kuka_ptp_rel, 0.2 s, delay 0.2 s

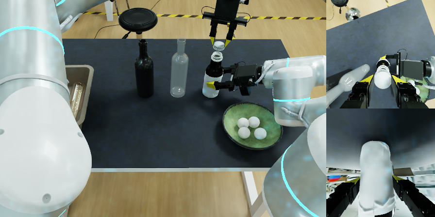R joints -84 66 -43 101 7 62 144, 820 -182 75, 31 86 -41, -94 35 1, 65. L joints 122 18 -29 68 78 -5 -125, 816 -191 238, 0 1 -100, -32 -95 -1, 39. Camera 44 17 789, 66 -2 -75, -1 -100 1

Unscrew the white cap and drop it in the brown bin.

R: GRIP(23.8)
L: PTP_REL {A1 0.01, A2 0.04, A3 -0.10, A4 -0.06, A5 0.08, A6 -0.11, A7 0.00}
L: GRIP(0.0)
